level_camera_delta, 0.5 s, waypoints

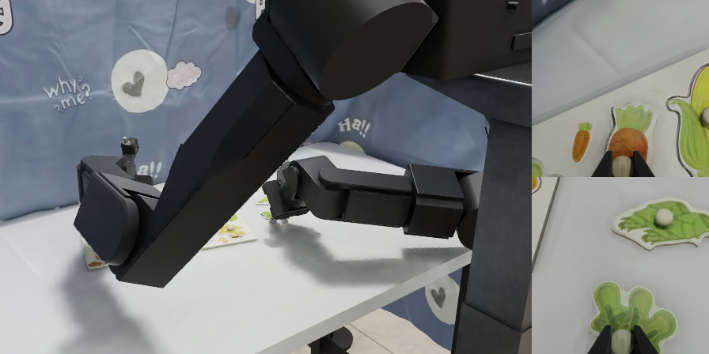R 23 493 1062, -31 71 64, 89 -1 45, 12. L -256 487 1066, 6 71 70, 100 1 -9, 12. Camera 510, 0 37 93, 100 0 0

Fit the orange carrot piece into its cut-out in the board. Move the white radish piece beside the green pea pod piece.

R500500499499499500488 L500506498500500500493
